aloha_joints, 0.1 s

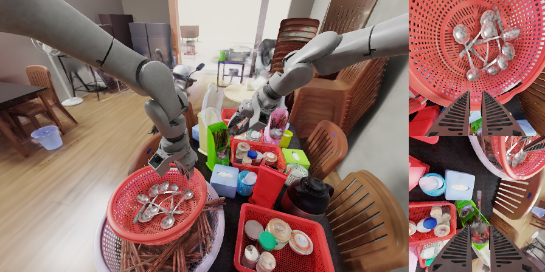R joints 75 -39 -139 -89 -13 29 22, 652 -99 349, 39 36 -85, 3 91 40, 41. L joints -79 27 142 -115 40 -34 -27, 479 96 252, 24 -6 -97, 64 76 12, 25. Base. Camera 53 25 746, 81 1 -58, 1 -100 1
[-1.382, 0.465, 2.475, -2.014, 0.692, -0.592, -0.471, 0.21, 1.305, -0.678, -2.433, -1.560, -0.222, 0.508, 0.380, 0.34, 0.000, 0.000, 0.000]

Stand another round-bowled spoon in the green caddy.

[-1.370, 0.464, 2.483, -1.984, 0.662, -0.616, -0.457, 0.22, 1.319, -0.683, -2.440, -1.590, -0.316, 0.489, 0.342, 0.00, 0.000, 0.000, 0.000]
